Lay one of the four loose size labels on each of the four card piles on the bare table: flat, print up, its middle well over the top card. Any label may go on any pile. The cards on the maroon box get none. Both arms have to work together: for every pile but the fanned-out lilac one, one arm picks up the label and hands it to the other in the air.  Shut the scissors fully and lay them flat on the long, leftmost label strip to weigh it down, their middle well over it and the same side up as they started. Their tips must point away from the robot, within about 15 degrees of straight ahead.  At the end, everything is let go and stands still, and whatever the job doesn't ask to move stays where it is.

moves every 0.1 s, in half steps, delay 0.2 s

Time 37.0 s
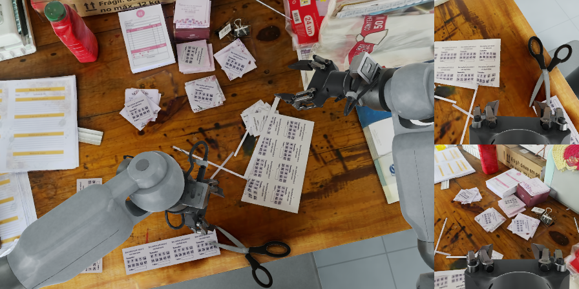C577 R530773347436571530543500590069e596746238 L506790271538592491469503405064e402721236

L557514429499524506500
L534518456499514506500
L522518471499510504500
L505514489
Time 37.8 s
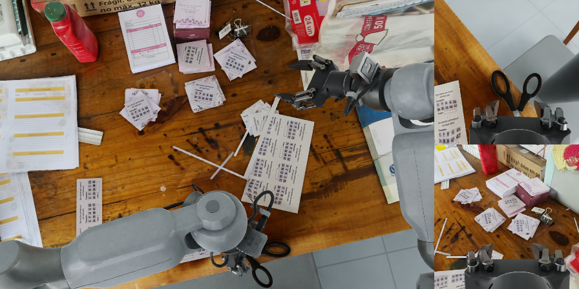C577 R530773347436571530543500590069e596746238 L518794258531594485454501411064e412725242

L500508498
L500514498
L502522498
L502524498498498500500
L500524498
L500520498
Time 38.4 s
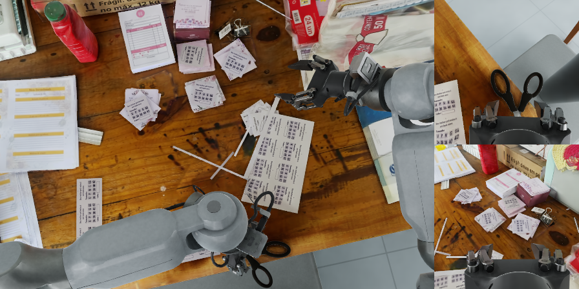C577 R530773347436571530543500590069e596746238 L518797258531594485455501411064e412725241

L500514498
L500510498
L500506498500500500460
L500502498500500500460
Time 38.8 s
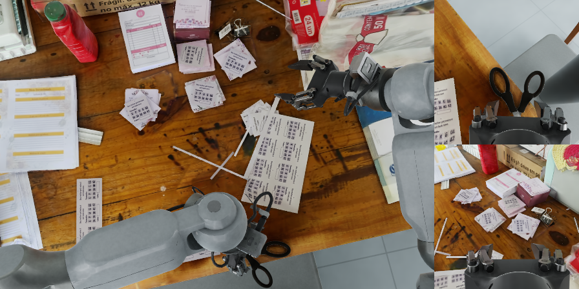C577 R530773347436571530543500590069e596746238 L518800257531594485455501411064e412727240

L500502498500500500460
L500502498500500500466
L500500498500500500467
L500500498500500500467
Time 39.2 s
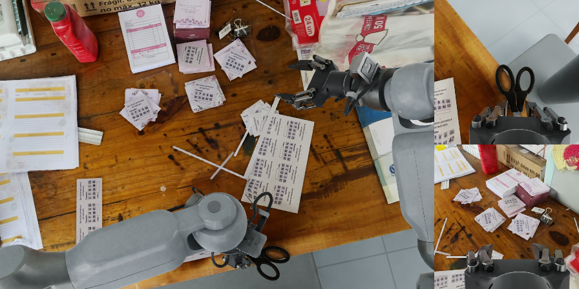C577 R530773347436571530543500590069e596746238 L518800257531594485455501411033e412727240

L500500498500500500467
L492486499500504500490
L486472500500508500490
L455458508500518498490
L428452513500524498490
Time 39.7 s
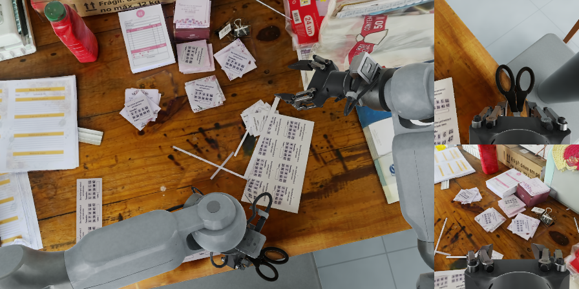C577 R530773347436571530543500590069e596746238 L516799257530594484453500412033e410724240

L397460521502526500490
L385464520502530498490
L372472522502530500490
L374478522502530500490e433418475
